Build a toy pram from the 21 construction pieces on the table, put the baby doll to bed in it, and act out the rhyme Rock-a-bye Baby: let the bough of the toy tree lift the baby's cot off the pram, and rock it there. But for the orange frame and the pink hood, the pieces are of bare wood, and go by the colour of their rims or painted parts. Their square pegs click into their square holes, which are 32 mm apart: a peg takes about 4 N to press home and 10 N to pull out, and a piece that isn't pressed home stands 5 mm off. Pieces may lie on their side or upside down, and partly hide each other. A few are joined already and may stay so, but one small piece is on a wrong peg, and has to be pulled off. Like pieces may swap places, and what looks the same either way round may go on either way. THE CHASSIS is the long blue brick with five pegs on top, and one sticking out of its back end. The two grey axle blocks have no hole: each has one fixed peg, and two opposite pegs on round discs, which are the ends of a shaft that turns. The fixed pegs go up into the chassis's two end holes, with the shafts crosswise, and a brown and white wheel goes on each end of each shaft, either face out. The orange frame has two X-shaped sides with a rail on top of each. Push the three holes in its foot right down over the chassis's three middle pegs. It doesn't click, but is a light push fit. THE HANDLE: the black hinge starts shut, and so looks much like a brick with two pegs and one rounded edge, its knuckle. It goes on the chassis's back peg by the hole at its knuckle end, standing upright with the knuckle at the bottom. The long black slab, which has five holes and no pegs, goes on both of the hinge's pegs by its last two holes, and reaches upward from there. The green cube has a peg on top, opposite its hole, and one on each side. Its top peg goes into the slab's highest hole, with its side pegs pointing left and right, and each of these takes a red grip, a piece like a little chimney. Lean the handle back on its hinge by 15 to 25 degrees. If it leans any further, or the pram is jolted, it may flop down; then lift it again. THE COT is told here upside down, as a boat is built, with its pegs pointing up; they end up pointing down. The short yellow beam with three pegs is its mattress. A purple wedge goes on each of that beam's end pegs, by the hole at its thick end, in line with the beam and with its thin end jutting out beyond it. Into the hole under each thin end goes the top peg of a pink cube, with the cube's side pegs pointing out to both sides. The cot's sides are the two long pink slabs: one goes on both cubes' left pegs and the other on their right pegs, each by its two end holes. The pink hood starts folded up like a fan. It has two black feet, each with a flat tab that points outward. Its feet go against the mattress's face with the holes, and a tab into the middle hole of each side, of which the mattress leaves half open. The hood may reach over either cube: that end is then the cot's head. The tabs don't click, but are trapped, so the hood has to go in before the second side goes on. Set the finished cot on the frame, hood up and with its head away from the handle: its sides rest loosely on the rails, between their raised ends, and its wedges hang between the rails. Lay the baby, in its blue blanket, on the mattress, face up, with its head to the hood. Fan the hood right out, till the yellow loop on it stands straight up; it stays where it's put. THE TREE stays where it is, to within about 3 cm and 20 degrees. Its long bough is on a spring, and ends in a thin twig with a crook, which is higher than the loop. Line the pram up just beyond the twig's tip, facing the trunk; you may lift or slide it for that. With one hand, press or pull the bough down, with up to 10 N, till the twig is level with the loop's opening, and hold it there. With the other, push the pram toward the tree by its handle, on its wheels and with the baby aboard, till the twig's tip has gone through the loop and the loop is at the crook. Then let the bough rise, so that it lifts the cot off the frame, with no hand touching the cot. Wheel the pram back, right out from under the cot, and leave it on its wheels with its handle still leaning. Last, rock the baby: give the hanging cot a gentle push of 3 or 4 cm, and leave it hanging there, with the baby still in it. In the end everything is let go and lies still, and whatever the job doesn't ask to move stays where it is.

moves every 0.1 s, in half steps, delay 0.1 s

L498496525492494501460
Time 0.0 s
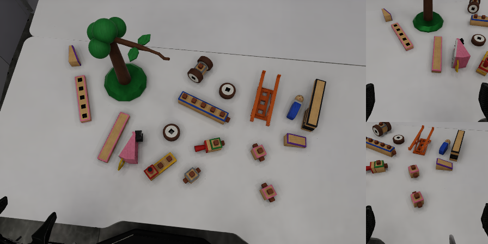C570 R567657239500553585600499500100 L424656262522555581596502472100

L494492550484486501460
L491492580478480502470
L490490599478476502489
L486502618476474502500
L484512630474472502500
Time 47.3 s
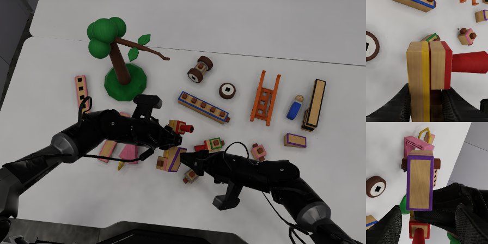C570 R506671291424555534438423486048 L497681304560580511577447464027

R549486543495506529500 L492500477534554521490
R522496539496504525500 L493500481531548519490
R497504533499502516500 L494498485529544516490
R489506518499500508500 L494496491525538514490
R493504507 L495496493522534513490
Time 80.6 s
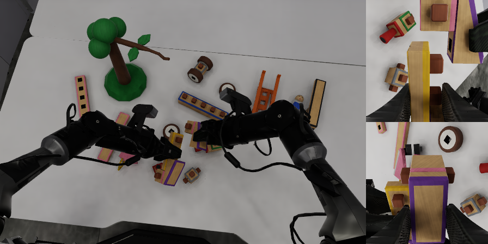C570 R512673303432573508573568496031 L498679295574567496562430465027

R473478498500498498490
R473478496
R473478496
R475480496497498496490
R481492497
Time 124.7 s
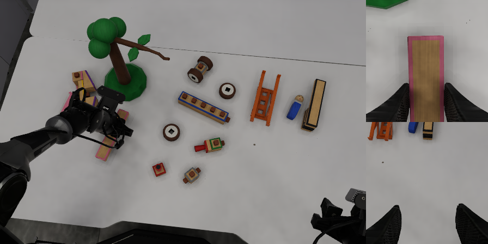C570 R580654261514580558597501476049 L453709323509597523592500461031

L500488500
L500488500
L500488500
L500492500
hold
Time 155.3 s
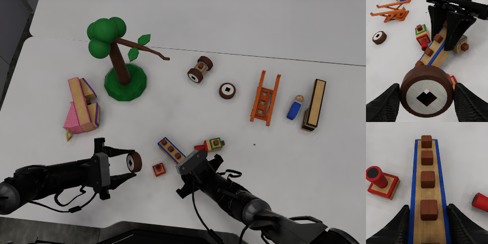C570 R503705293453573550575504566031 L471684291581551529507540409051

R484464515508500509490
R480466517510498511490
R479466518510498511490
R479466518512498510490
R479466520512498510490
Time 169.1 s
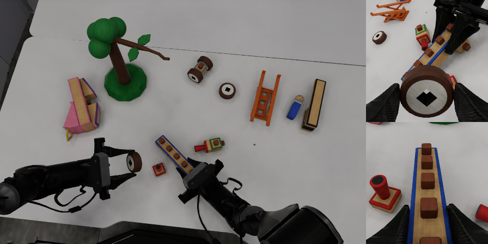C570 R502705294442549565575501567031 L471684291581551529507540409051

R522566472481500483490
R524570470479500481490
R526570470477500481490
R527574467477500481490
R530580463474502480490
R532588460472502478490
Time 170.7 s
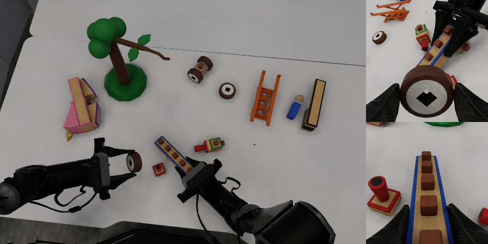C570 R501706295441547565574500567031 L471684291581551529507540409051

R554620433463502471490
R554622433455502473490
R554626431445502470490
R554628431443502461490
R551630429446500452490
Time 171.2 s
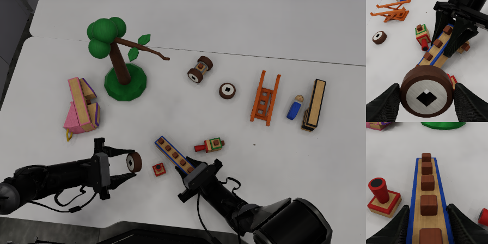C570 R501706295439545566574502567031 L471684291581551529507540409051

R551628429456500450490
R554626431464500453490
R556626432461502462490
R556624432454502469490
R555618437455500471490
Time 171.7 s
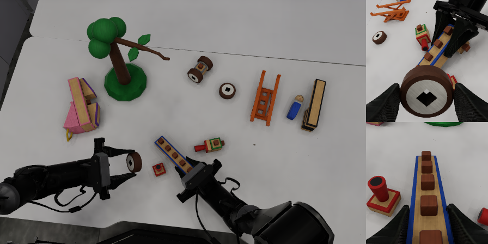C570 R501706295442547566575499567031 L471684291581551529507540409051

R549610438459500470490
R547604442461500470490
R544598444463500471490
R542592447465500473490
R538586449468500475490
R537580454470500474490
R535574456472500476490
R532568458472500478490
R530566461474500480490
R529560465477500481490
R527554467477500483490
R524548470479500483490
R522542474481500485490
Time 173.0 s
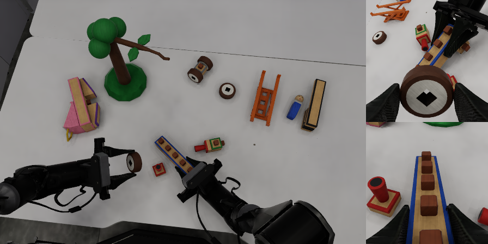C570 R501706295441547566574501567031 L471684291581551529507540409051

R519536477484500486490
R515530481486500490490
R514522484489500492490
R512520486491500491490
R512520486491500491490
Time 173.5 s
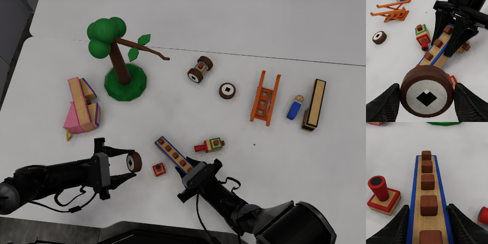C570 R501706295441548565574501567031 L471684291581551529507540409051

R512520486491500491490
R512520486491500491490
R512520486491500491490
R512522486491500493490
R512520486491500493490
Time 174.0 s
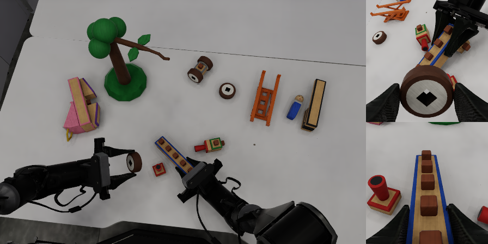C570 R501706295441548565574501567031 L471684291581551529507540409051

R512520486491500493490
R512520486491500493490
R514528484489500492490
R517534479488502490490
R519540477486500488490
R520546474484500486490
R522552470482500487490
R525558468481502485490
R527564465479502483490
R530570463477502481490
R532576458474500480490
R533582456474500480490
R537586454472502478490
R539588451470502476490
R540594449468502475490
R544600444467502473490
R545606442465502473490
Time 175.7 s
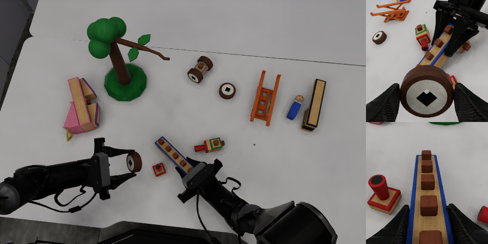C570 R501706294441548565574500567031 L471684291581551529507540409051

R549612438463502471490
R550618435461502470490
R554624433458502466490
R555630428454502465490
R559636426454502463490
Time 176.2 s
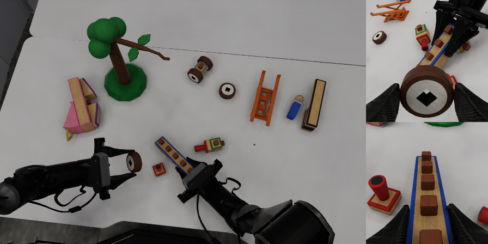C570 R501706294441547566574500567031 L471684291581551529507540409051

R560642421451502461490
R564646419449500460490
R567652414447502458490
R569658410444502456490
R571662410442502455490
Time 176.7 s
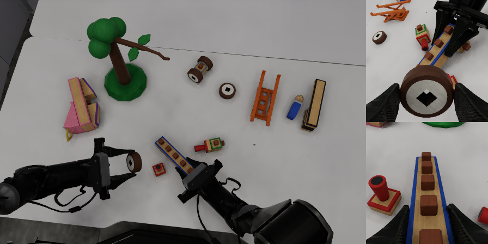C570 R501706294440546566574500567031 L471684291581551529507540409051

R574668405440502453490
R578674403438502451490
R500500500500500500490
hold
R505516493495500497490
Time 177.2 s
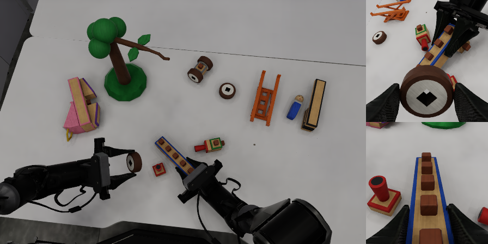C570 R501706295440545566574500567031 L471684291581551529507540409051

R507524493493500495490
R510532488491500493490
R512540486489500492490
R514546484486500490490
R517552481484500488490
R517554479484500488490
R519560477482500487490
R522566474481502485490
R524572472479502483490
R526576470477500481490
R523576468477500481490
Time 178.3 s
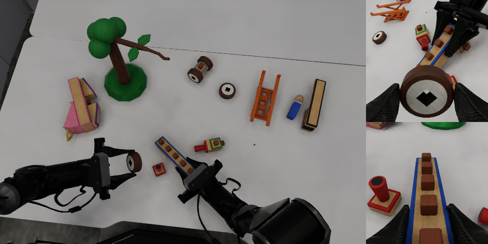C570 R501706295440544566574500567031 L471684291581551529507540409051

R527582465474500480490
R530588463472500478490
R532594458470500476490
R533602456468500475490
R535604456468500475490
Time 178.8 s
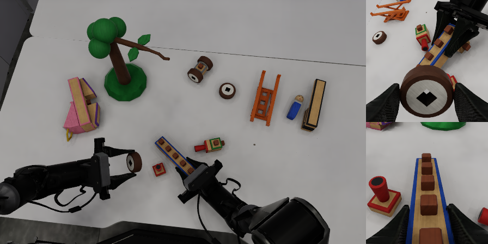C570 R501706295440544567574500567031 L471684291581551529507540409051

R537610452465500471490
R540616449463500470490
R542622445460500468490
R545628442458500466490
R545630442458500466490
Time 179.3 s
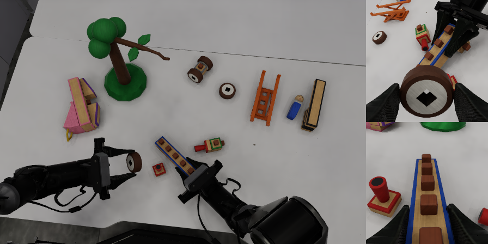C570 R501706295439543567574500567031 L471684291581551529507540409051

R549638438456500465490
R550644435454500463490
R554650431451500459490
R555656428449500458490
R557658426447500458490
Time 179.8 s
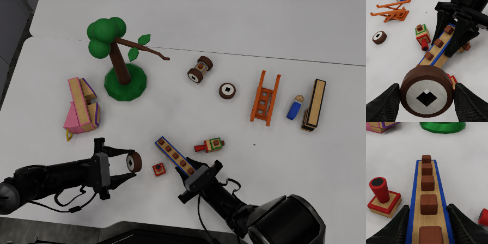C570 R501706295439541568574500567031 L471684291581551529507540409051

R559664424444500454490
R562670419442500453490
R564676417439500451490
R567682412437500449490
R567682412437500449490
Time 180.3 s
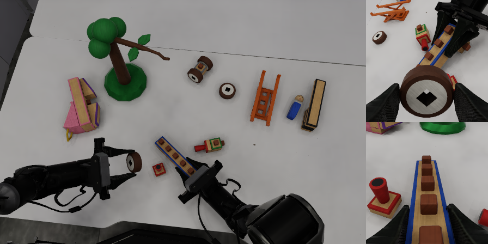C570 R501706295438540568574500567031 L471684291581551529507540409051

R571690410435500448490
R572696405433500446490
R500500500500500500490
hold
R505516493495500495490
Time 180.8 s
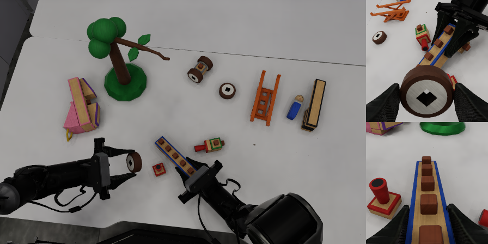C570 R501706295438539568574500567031 L471684291581551529507540409051

R507522491493500493490
R507522491493500493490
R507520491493500493490
R507518491493500493490
R507516491493500493490
R507516491493500493490
R507516491493500495490
R507516491493500495490
R507516491493500495490
R507516491493500495522
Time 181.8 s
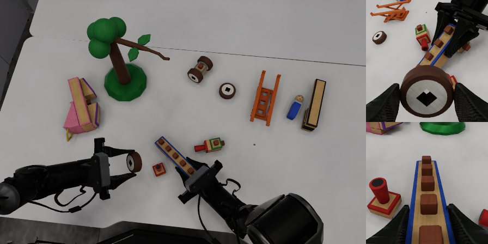C570 R501706295438540568574500567031 L471684291581551529507540409051

R507516491493500495522
R503508495495500497515
R493484509507500503500
R492484511507500505500
R492484511507500505500
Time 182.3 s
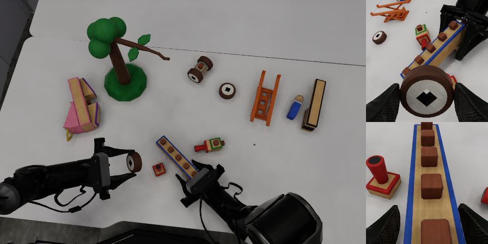C570 R503711292441547565574502567052 L471684291581551529507540409051

R493484509507500503500
R494484503500498498500
R495482497495498495500
R496480499486498488500
R494480499481498485500
R491480506479498483500
R486476512479500483500
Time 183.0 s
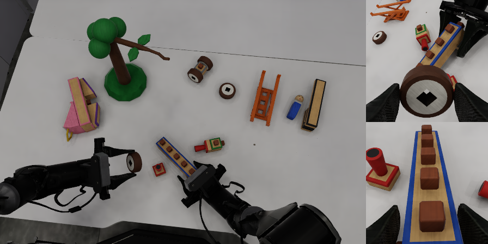C570 R505711291446559559574501567052 L471684291581551529507540409051

R479476518479498481500
R475474520477498481500
R473476523480500477500
R475476522485502472500
R477476520495500479500
